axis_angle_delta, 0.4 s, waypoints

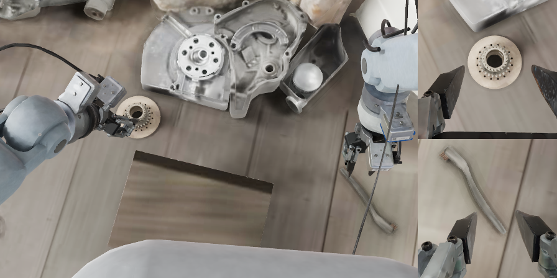R 364 -261 84, -39 -4 -92, -15 99 2, 41. L 450 220 108, 42 -28 -87, -57 -82 -1, 70. Camera 90 20 1186, 28 2 -96, 8 -100 0

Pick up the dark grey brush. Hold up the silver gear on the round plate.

right position: 0.1 0.0 -2.5; rotation: 0.01 -0.09 1.00 28.0; gripper: 4.0
left position: 0.9 -0.1 -3.3; rotation: 0.37 0.64 -0.67 6.1; gripper: 6.8
